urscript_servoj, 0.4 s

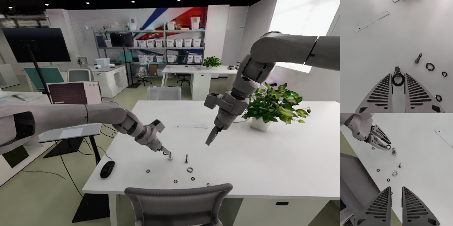R joints 60 -52 -98 -102 92 -78 12, 536 -152 239, 18 23 -96, 78 -62 0, 28. L joints -36 48 101 -95 -86 40 -1, 635 53 89, 39 -44 -81, -75 -67 0, 32. Base. Camera 43 25 630, 89 0 -45, 0 -100 0
servoj([1.0416, -0.9146, -1.7132, -1.7762, 1.6064, -1.3575, 0.2018]) # right
rq_move(195) # right
servoj([-0.6278, 0.8328, 1.7652, -1.6543, -1.4930, 0.7021, -0.0100]) # left
rq_move(187) # left
set_base([0.000, 0.000, 0.0000])

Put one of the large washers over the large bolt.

rq_move(194) # right
servoj([-0.6262, 0.7900, 1.7607, -1.6013, -1.4916, 0.7020, -0.0225]) # left
rq_move(192) # left
set_base([0.000, 0.000, 0.0001])
